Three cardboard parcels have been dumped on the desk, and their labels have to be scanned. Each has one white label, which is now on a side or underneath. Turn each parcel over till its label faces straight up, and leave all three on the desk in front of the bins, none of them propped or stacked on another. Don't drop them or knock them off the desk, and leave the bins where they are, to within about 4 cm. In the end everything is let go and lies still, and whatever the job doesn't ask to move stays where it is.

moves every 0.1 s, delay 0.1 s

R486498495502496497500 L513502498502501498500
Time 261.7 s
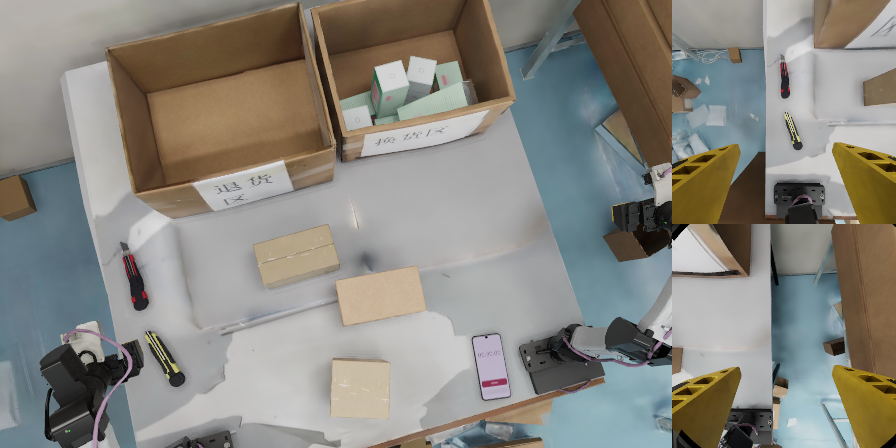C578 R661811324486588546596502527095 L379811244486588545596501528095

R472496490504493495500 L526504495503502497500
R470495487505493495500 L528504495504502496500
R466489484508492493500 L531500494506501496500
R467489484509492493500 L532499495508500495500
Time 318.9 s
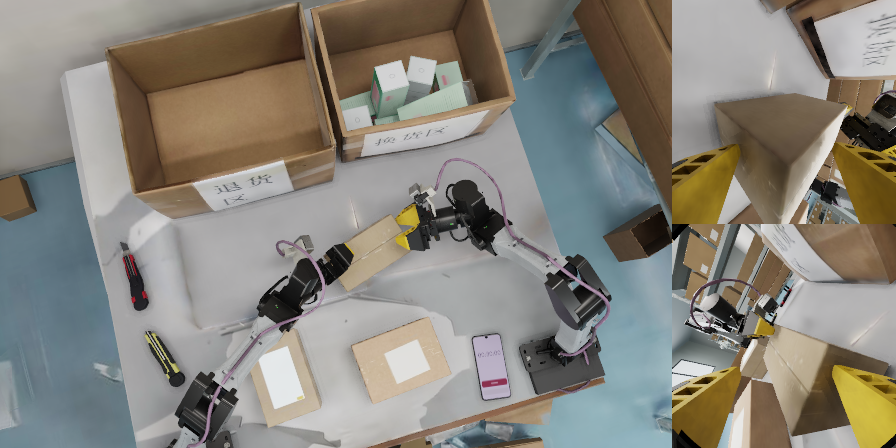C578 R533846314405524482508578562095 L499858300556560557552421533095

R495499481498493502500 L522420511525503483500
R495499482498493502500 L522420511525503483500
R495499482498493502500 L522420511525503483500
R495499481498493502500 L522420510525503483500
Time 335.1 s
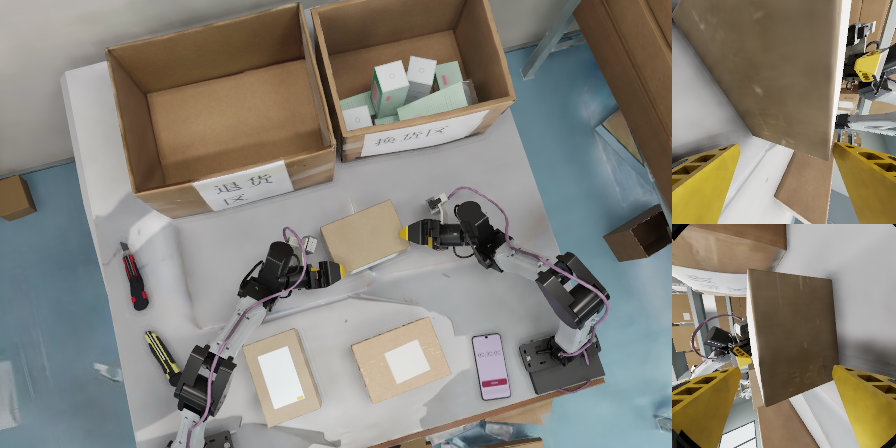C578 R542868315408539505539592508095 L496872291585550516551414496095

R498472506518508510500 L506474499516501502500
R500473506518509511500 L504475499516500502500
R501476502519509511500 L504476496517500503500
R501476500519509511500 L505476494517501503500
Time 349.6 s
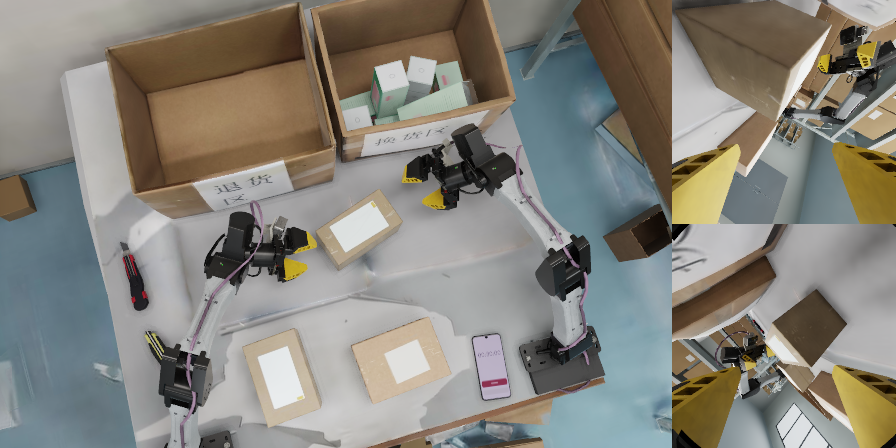C578 R543844339421559484560571464095 L482847299596529502526414544095

R499488500503500502500
R499488500503500502500
R499488500503500502500
R499488500503500502500
R499488500503500502500
R499489500
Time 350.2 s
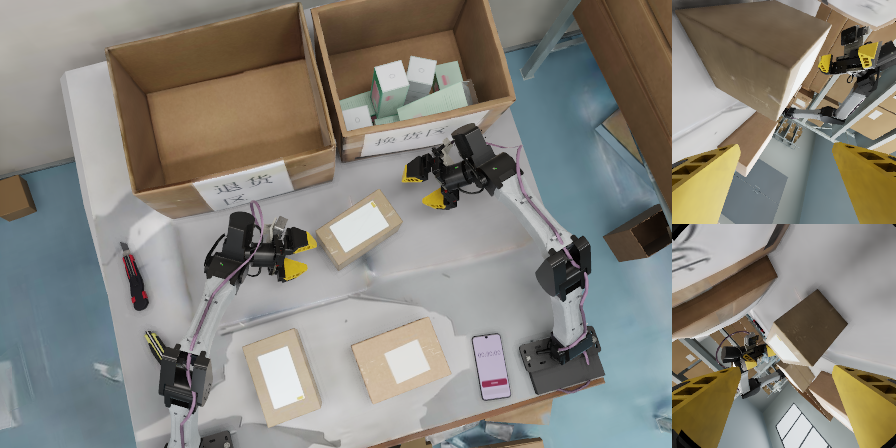C578 R543843339421559485560571464095 L482847299596529502526414544095

R499493501
R499498501
R499502501
R499502501
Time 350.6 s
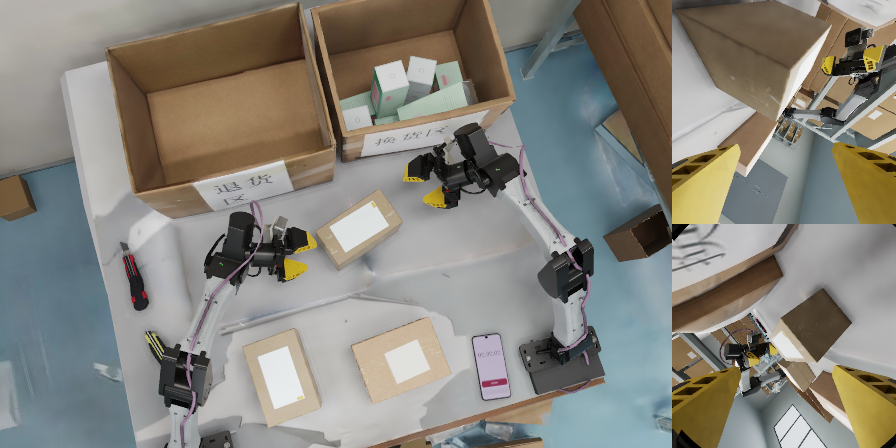C578 R543841339420558486559573466095 L482847299596529502526414544095

R499502501
R499502500
R499502500
R499502500
R499503500
R499503500
R499503500
R499503500
R500503500
R500503500
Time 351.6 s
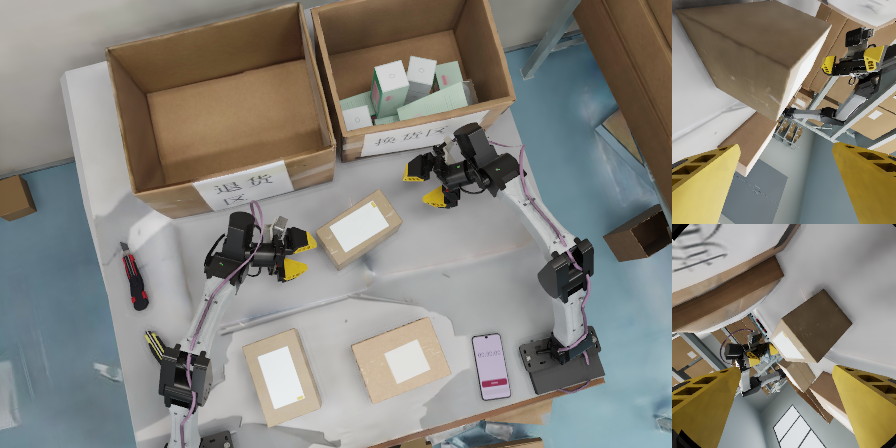C578 R543841339420558486559573466095 L482847299596529502526414544095

R499503500
R499503500
R500503500
R500503500
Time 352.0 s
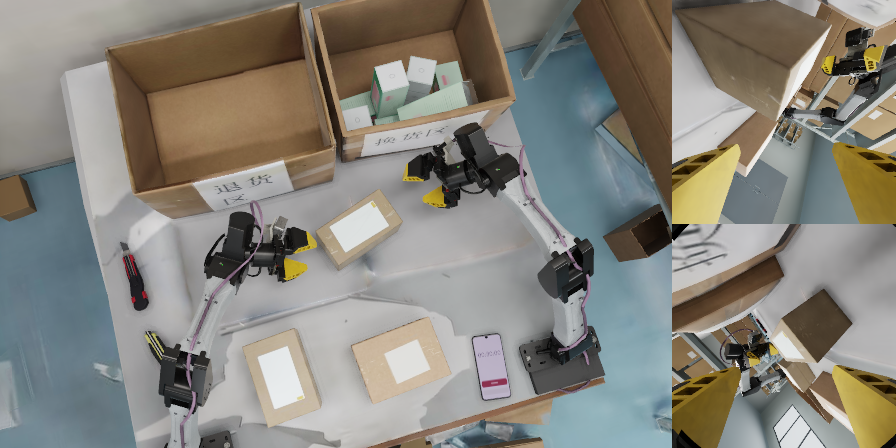C578 R543841339420558486559573466095 L482847299596529502526414544095

R499503500
R499503500
R499503500
R499503500
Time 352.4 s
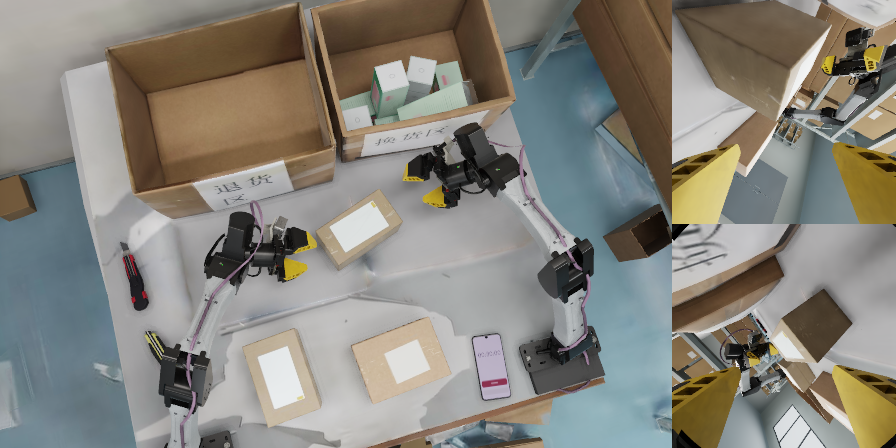C578 R543841339420558486559573466095 L482847299596529502526414544095

R499503500
done
